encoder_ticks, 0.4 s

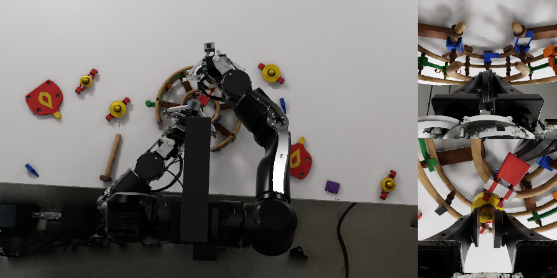R joints 59 -1 -69 44 64 -28 -69, 404 1 90, 16 1 -99, -13 99 -1, 16. L joints -8 -17 41 96 -17 15 38, 326 32 70, 72 -29 -64, 37 93 -1, 0. Camera 10 -17 1560, 15 1 -99, 7 -100 0
2724,2039,1261,2553,2771,1726,1258,16,1957,1849,2519,3136,1850,2217,2476,0

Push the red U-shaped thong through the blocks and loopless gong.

2724,2039,1261,2553,2771,1726,1258,13,1946,1856,2518,3125,1847,2214,2479,0
